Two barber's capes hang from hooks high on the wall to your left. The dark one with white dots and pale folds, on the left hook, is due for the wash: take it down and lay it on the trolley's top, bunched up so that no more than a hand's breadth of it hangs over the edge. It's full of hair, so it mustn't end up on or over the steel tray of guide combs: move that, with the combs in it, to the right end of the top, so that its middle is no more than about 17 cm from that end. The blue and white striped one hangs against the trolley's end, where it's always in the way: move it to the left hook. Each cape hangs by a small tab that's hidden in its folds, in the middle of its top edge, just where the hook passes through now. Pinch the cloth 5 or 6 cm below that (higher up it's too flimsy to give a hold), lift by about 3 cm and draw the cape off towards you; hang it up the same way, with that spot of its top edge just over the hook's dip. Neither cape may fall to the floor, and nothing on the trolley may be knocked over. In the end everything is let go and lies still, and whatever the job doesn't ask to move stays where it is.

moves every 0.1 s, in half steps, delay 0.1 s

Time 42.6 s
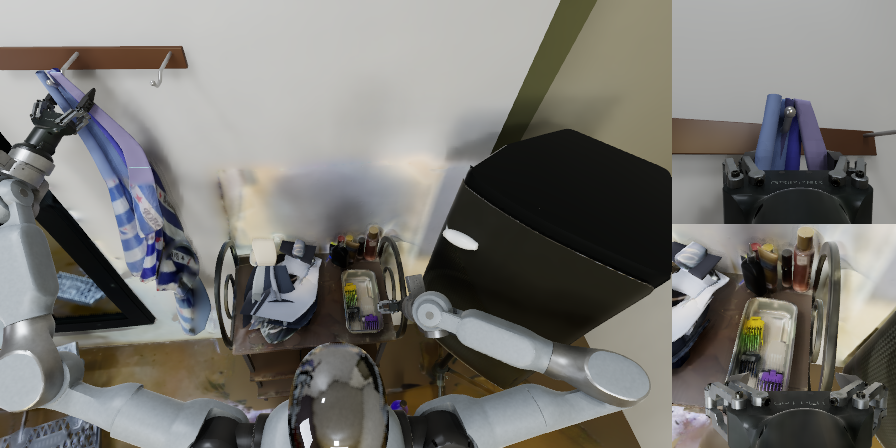C549 R551750389486584552597502522102e639671306 L356600444529466589595500470074e366671303

L498538504
L502538504
L504526504
L502514504
L500508504
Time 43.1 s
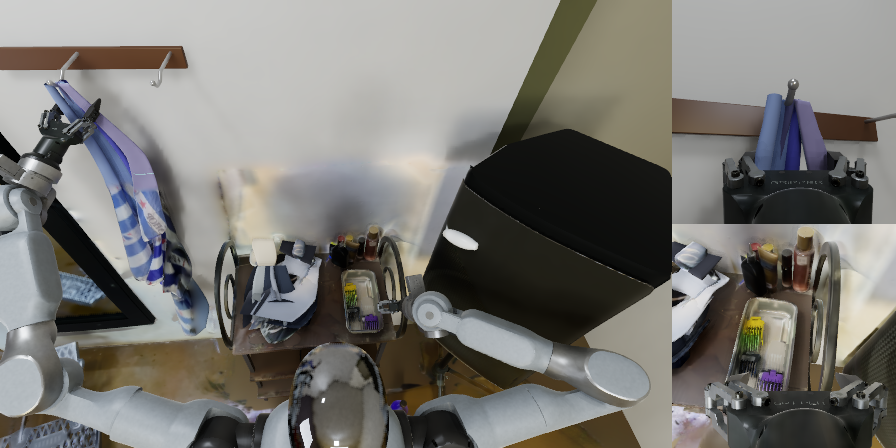C549 R551750389486584552597502522102e639671306 L355605443528466589595500470074e365674301

L500506504
L500506504
L500508504
L500506502
L500506502
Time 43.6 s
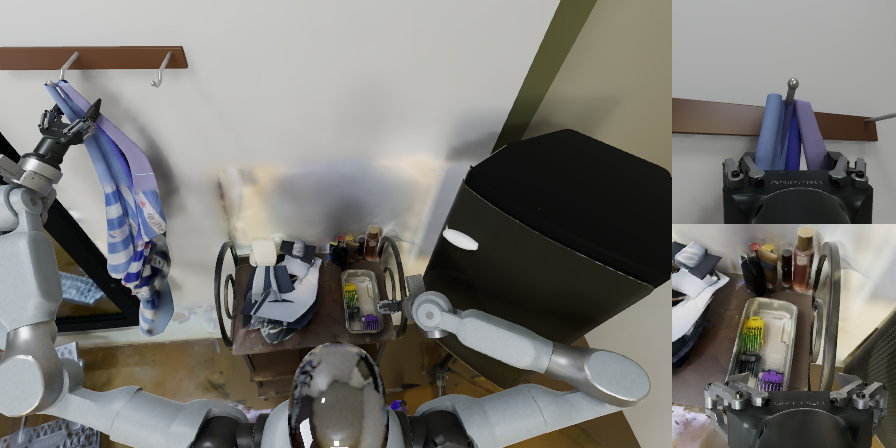C549 R551750389486584552597502522102e639671306 L355605444528466589595500470074e365674301

L500504502
hold
hold
hold
hold
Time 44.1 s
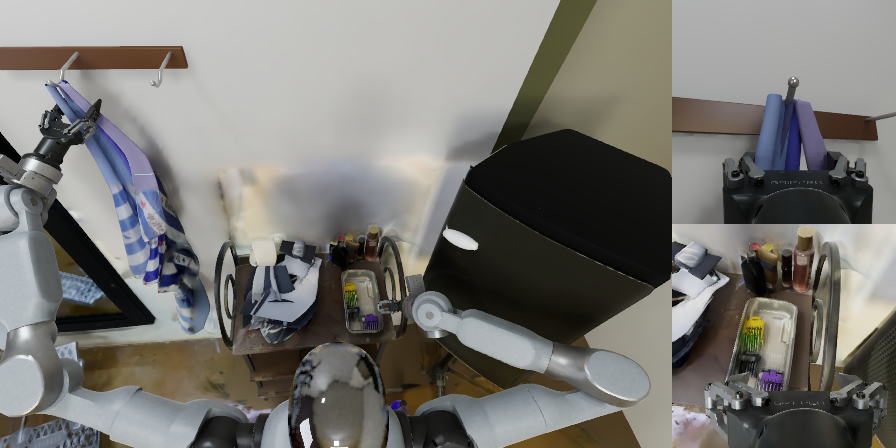C549 R551750389486584552597502522102e639671306 L355606444528466590595500470074e365674301

hold
hold
hold
hold
hold
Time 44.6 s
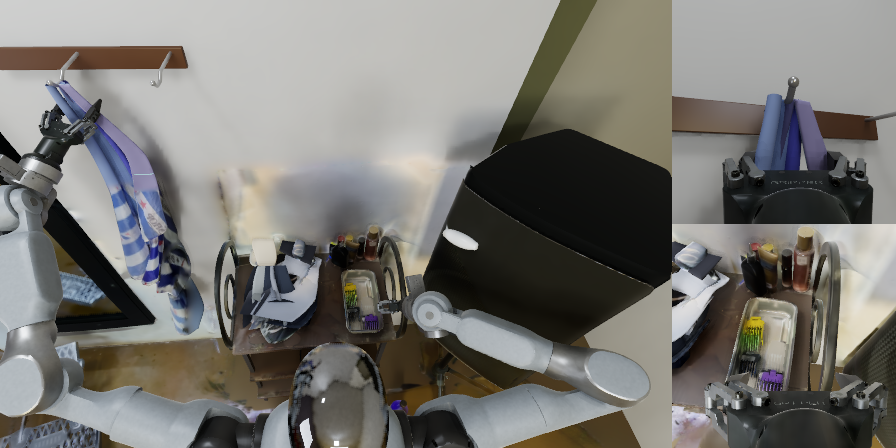C549 R551750389486584552597502522102e639671306 L355606444528466590595500470074e365674301

hold
hold
hold
hold
hold
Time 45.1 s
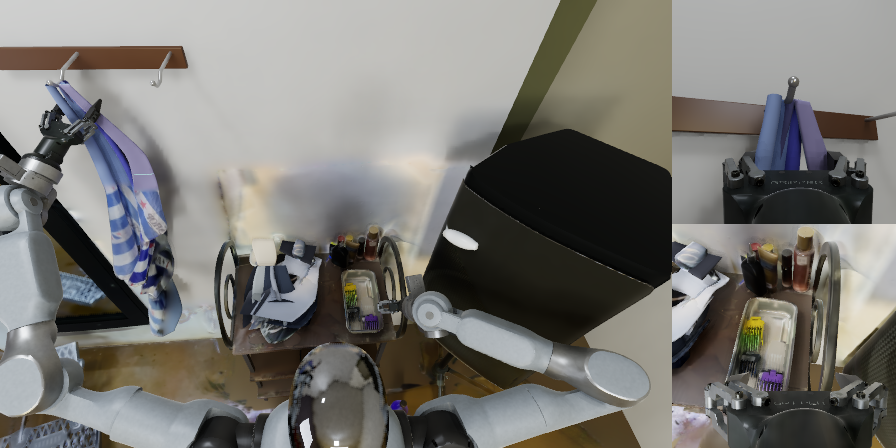C549 R551750389486584552597502522102e639671306 L355606444528466590595500470074e365674301

hold
hold
hold
hold
hold
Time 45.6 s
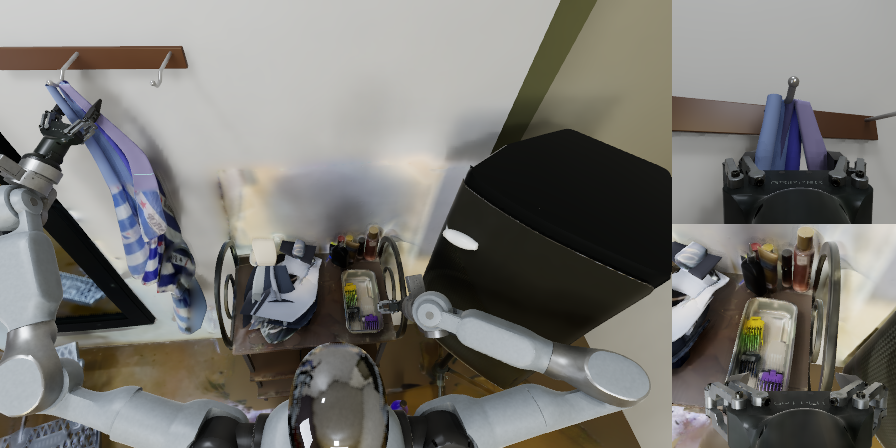C549 R551750389486584552597502522102e639671306 L355606444528466590595500470074e365674301

hold
hold
hold
hold
hold
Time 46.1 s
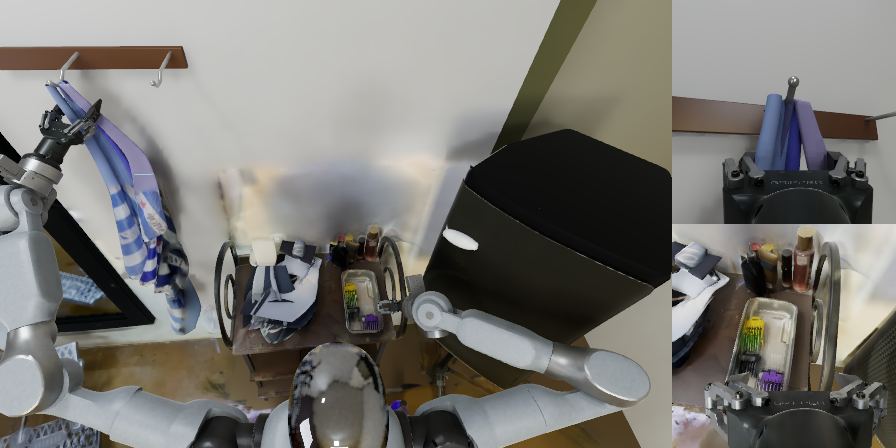C549 R551750389486584552597502522102e639671306 L355606444528466590595500470074e365674301

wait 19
L500500500500500500529
L500500500500500500529
L500500500500500500525
L500498498500500500508
hold
